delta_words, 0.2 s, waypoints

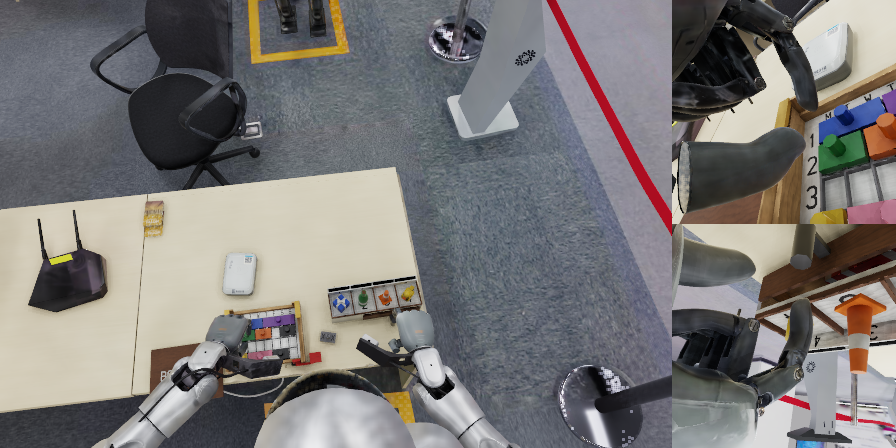R 143 1239 345, -8 97 21, -38 -22 90, 29, tips -50 146 34, -13 179 84, -19 120 31, -40 123 35, -59 115 34. L -246 1221 306, -4 100 6, -20 5 -98, 19, tips 45 -120 83, 40 -147 118, 16 -111 61, -1 -116 67, -23 -112 66. Camera 1305, -1 89 46, 100 2 0

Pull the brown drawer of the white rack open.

R left 1 down 5 near 1 tipaway 0 open 3t500500500i500499500 L right 0 tipaway 0 open 5t500500499i500501500m500500500
